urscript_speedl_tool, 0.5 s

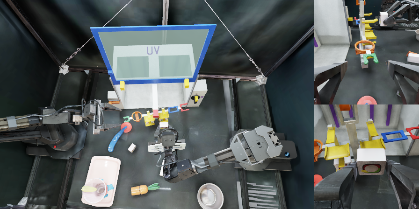R 35 809 235, -8 32 94, 100 2 7, 36. L -168 818 284, 96 26 7, 6 2 -100, 61. Camera 1000, 1 92 39, 100 -1 0

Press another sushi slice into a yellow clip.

speedl(in_tool([0.000, 0.000, 0.000, 0.00, 0.00, 0.00]), a=5) # right
rq_move(255) # right
speedl(in_tool([-0.007, -0.009, 0.028, 0.02, 0.01, 0.00]), a=5) # left
rq_move(0) # left
